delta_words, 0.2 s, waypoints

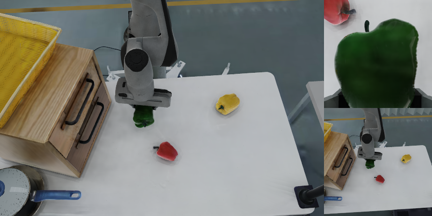R -85 899 503, 0 100 1, -99 0 11, 62. Camera 997, -2 88 48, 100 2 0

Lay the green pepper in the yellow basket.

R down 1 near 3 tipaway 0 close 4
